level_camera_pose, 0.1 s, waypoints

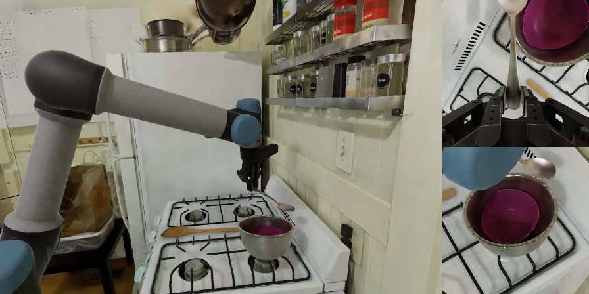R 103 312 766, 6 99 16, -74 15 -65, 21. Camera 517, -1 22 98, 100 4 0
R526578442506599516426515435021

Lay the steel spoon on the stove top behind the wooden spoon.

R526577442508599515431516429000
